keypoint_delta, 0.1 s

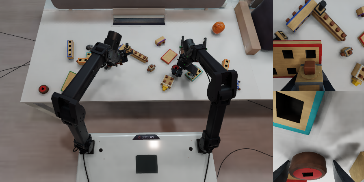R 248 893 495, -23 97 11, -48 -1 -88, 70. L -80 739 462, 18 89 41, 96 -26 14, 31. Camera 907, 1 93 36, 100 -1 0

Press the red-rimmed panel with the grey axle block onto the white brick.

R505475498504499506499501499 L504505487472494522530476536
